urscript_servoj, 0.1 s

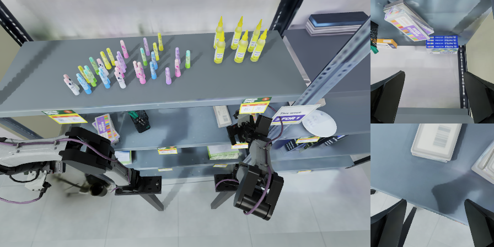R joints -24 53 20 -16 -33 -39, 238 -257 67, 73 27 -63, 42 -90 10, 87. L joints 91 93 89 -86 27 -89, 102 515 228, 46 1 -89, -2 100 0, 87. Camera -199 15 880, 52 -1 -85, -3 -100 -1
servoj([-0.4261, 0.9174, 0.3427, -0.2769, -0.5793, -0.6843]) # right
rq_move(0) # right
servoj([1.5940, 1.6254, 1.5576, -1.5088, 0.4792, -1.5608]) # left
rq_move(0) # left

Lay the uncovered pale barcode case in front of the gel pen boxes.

servoj([-0.2829, 0.9896, 0.3388, 0.0182, -0.4424, -0.4790]) # right
